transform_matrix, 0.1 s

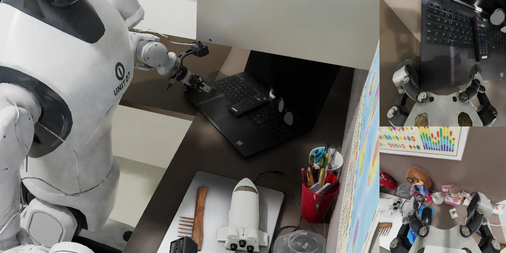R 459 -347 276, 94 25 -25, 25 -97 1, 120. L 141 556 33, 62 39 -67, 73 -61 32, 120. Camera 536 -710 967, -26 72 -64, 94 34 0
right matrix: 0.245 0.255 0.936 0.459 0.070 -0.967 0.245 -0.347 0.967 0.005 -0.254 0.276; gripper: 0.120
left matrix: 0.287 0.727 0.624 0.141 0.688 -0.609 0.395 0.556 0.667 0.316 -0.675 0.033; gripper: 0.120

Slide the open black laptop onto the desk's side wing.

left matrix: 0.267 0.734 0.625 0.147 0.703 -0.592 0.395 0.536 0.659 0.334 -0.674 0.032
